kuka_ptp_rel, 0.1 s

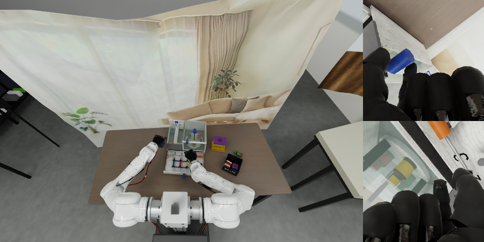R joints -66 -51 22 -99 -89 31 17, 467 -78 90, 32 17 -93, -94 -8 -33, 16, tips -19 -141 194, 0 -156 179, -18 -126 102, 0 -129 94, 5 -127 81. L joints 63 -50 -47 -94 67 5 -19, 555 155 154, 15 -27 -95, 98 -7 18, 33, tips -25 139 192, -12 172 189, -16 121 101, -5 122 92, 9 124 83. Camera -127 -53 1317, 62 3 -78, 1 -100 -3

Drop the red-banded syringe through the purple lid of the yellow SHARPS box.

R: PTP_REL {A1 1.61, A2 1.34, A3 -0.84, A4 0.48, A5 0.48, A6 -5.42, A7 -3.78}
R: GRIP(18.0)
L: GRIP(35.6)
